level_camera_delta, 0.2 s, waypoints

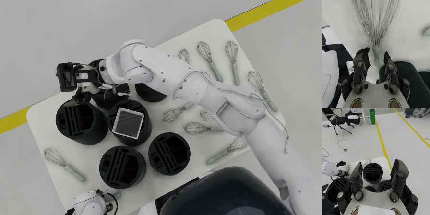R -287 803 221, -91 34 -24, -26 0 97, 83. L -231 1203 -126, 0 100 0, -36 0 93, 38. Camera 1227, 0 98 21, 100 0 0

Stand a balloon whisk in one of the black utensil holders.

R500500500500500500501 L501508501500500500499
